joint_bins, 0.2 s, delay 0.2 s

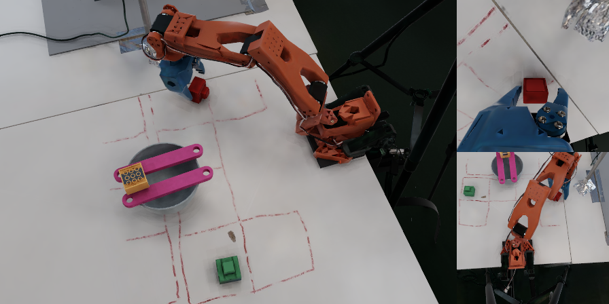R joints 36 45 -41 97 -89, 182 -150 25, -18 8 -98, -60 -80 5, 46. Camera 256 298 659, -13 -44 -89, -96 29 0

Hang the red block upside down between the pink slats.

128 128 128 128 128 0
